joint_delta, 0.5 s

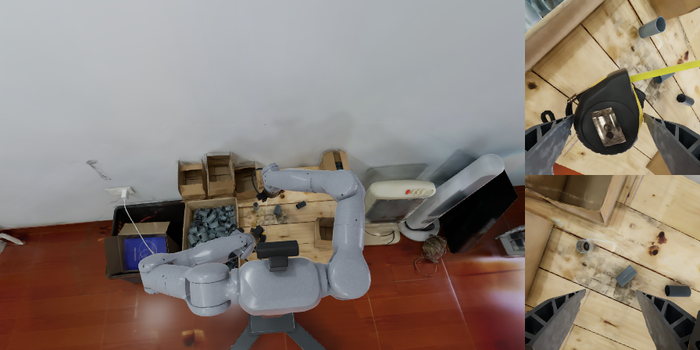R joints 3 -75 -34 -79 150 40 -41, 441 -22 171, 7 2 -100, 41 -91 1, 53. L joints 64 -38 -12 -125 -129 -30 54, 265 51 116, 34 -26 -90, 64 -63 43, 72. Camera -115 48 1461, 47 -3 -88, -7 -100 -1

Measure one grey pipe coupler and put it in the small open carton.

R421355509713409618599499 L498560506487535601384486
